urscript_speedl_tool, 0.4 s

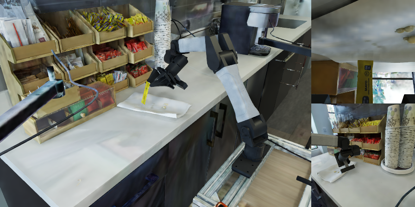R -25 424 978, -67 59 -45, 56 1 -83, 29. Camera 533, 0 47 88, 100 0 0

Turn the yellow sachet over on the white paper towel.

speedl(in_tool([0.001, 0.000, 0.000, 0.01, 0.00, 0.00]), a=5)
rq_move(161)
